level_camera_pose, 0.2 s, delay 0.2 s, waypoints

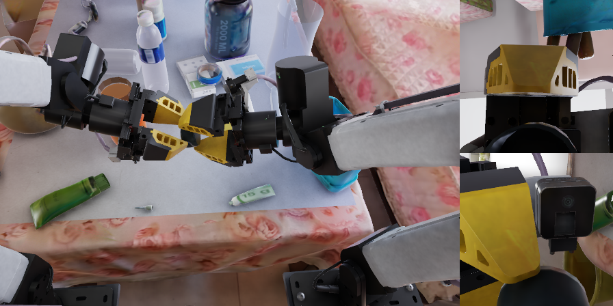R -34 411 320, -96 27 9, 28 95 10, 67. L -55 408 321, 96 29 -1, 5 -12 99, 38. Camera 608, 5 82 57, 100 -6 0
R491603330404527509528595510067 L486602330596529499505488599038

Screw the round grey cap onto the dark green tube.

R491603330404527508527596510039 L486602330596529498505488599028
